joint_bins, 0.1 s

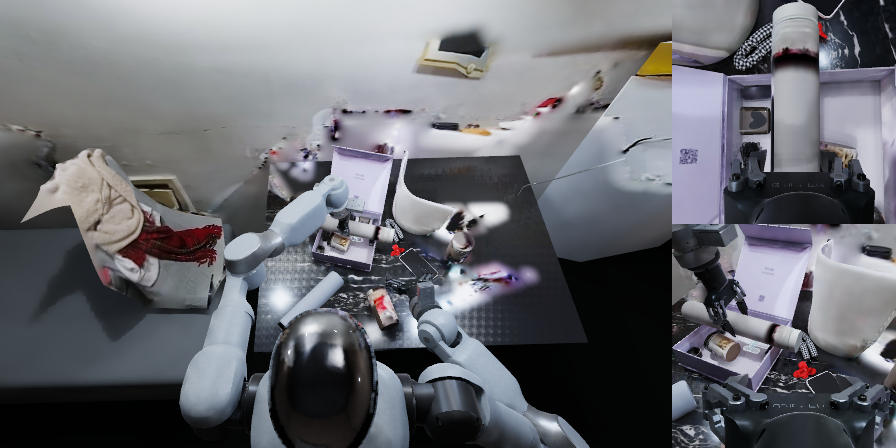R joints -88 38 18 137 59 -34 37, 426 -218 193, 82 13 -56, 16 -99 0, 102. L joints -4 -85 52 -42 3 23 65, 650 -58 80, 16 -21 -96, -95 23 -21, 62. Camera -84 -23 1309, 52 1 -85, 0 -100 -2

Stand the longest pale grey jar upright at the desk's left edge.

128 128 128 128 128 128 128 255 128 129 128 126 128 128 128 138
